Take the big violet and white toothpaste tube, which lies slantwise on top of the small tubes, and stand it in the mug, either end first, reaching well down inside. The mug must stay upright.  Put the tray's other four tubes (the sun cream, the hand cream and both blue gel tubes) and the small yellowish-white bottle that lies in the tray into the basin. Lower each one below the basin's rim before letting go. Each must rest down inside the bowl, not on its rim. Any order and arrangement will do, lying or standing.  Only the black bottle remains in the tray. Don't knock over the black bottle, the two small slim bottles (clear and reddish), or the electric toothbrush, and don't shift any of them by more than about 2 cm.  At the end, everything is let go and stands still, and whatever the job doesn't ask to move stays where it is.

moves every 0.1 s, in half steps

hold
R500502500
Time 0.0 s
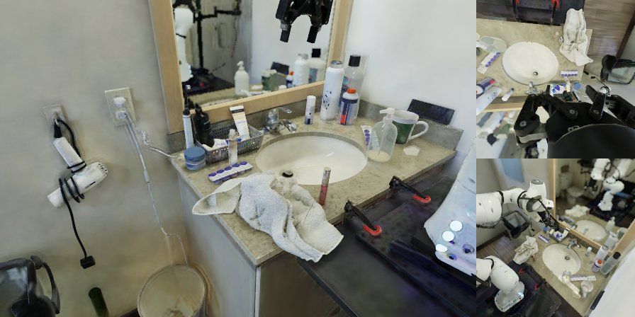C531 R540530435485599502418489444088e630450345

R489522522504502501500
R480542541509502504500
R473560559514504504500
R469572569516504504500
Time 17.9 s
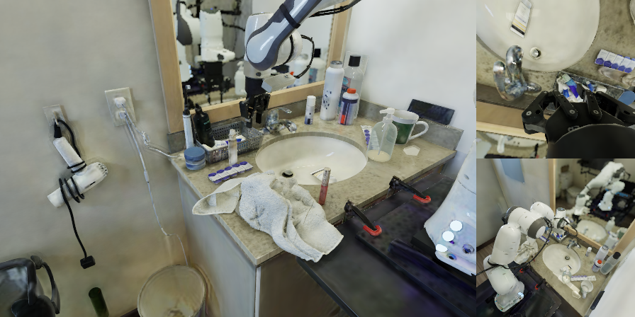C531 R516604481496600503434500425049e591476409

R435520543510490507500
R444516538510490506500
R451514534508490506500
R457512531507490504500
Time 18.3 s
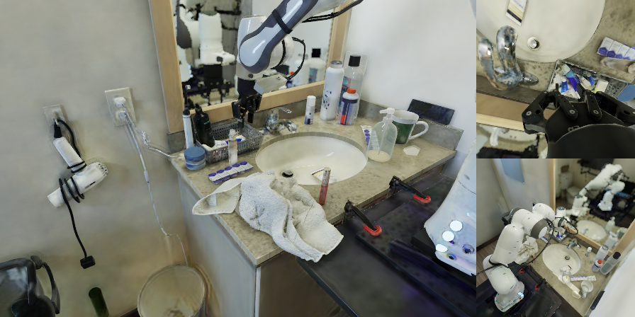C531 R509605485494600505436500424049e588480412

R464512527507490504500
R467512524507492504500
R469512521507492504500
R469512521507492504500
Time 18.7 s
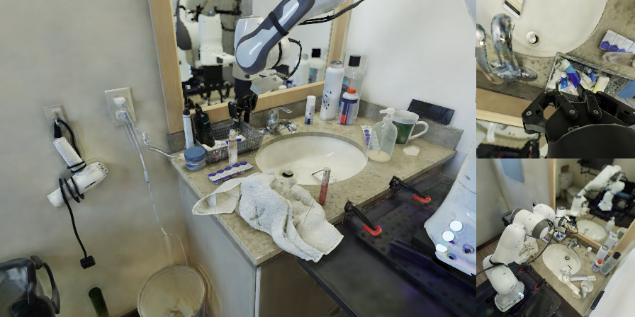C531 R506605487493600506437500423049e587482413

R469510521507490502500
R474510518507492502500
R480510516507492502500
R487508512504494501500
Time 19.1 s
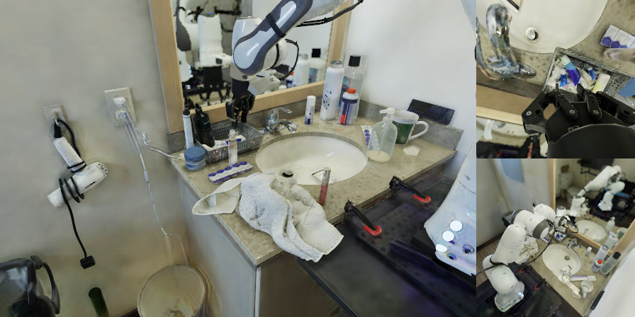C531 R504606488492599507437500422049e586484413

R489508511504494501500
R491506511504494501500
R490508509504494501500
R490506507504494501500
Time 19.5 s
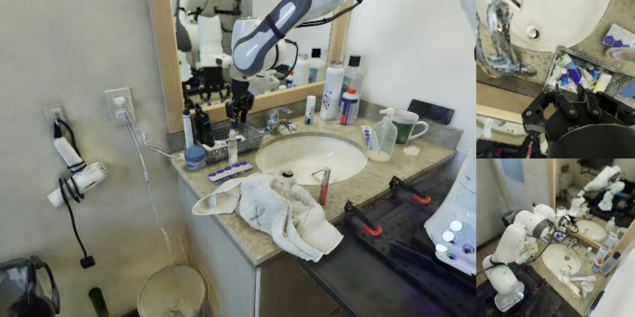C531 R504606489492599508439501421049e585484413

R491506505
R494502502
hold
hold
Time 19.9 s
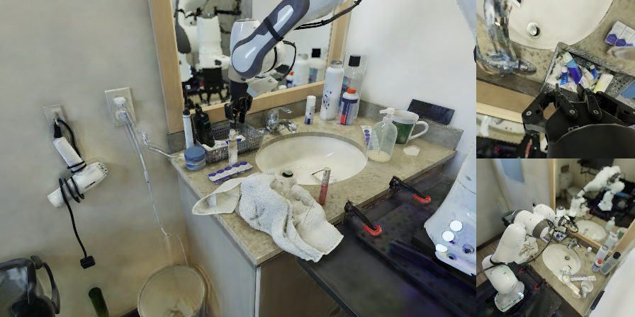C531 R502607490492599509440503420049e584485413

hold
hold
hold
hold
R500516500499490504488
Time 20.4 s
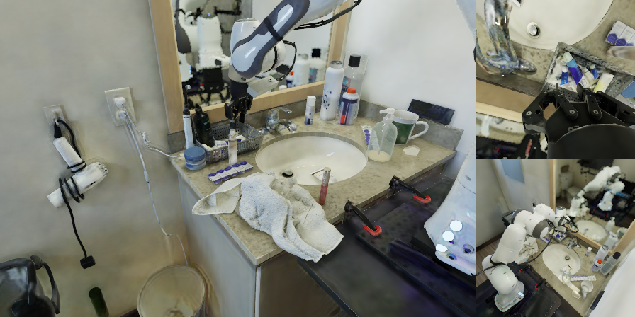C531 R502607490491599509440502420048e584485413

R499534504500478506488
R498556507500476506491
R497568505498478507500
R492566502498482507500
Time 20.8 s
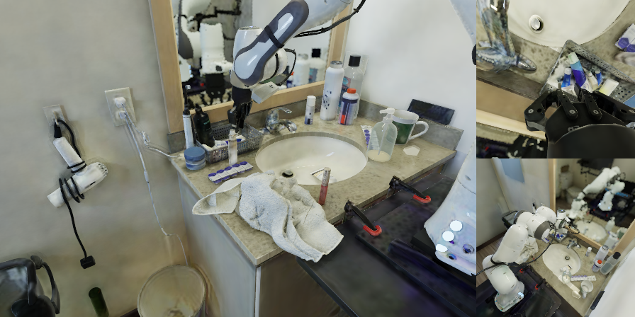C531 R503614491489599509449502414037e584488416

R488544501497488505500
R487534504497494505500
R485524504
R487522504
